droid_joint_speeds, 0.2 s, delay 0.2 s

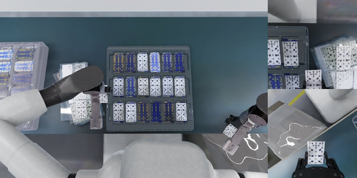R joints 98 95 -134 -126 -23 -17 68, 163 -350 79, -18 1 -98, 60 79 -10, 43. L joints -66 53 97 -110 33 -24 -69, 311 192 53, 0 0 -100, -4 100 0, 43. Camera 131 55 1137, 18 0 -98, 0 -100 0

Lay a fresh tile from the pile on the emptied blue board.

[-0.56, 0.39, 0.41, 0.04, -0.07, -0.19, -0.12, 0.48, -0.37, -0.31, 0.41, 0.16, -0.17, 0.18, 0.13, 0.49]
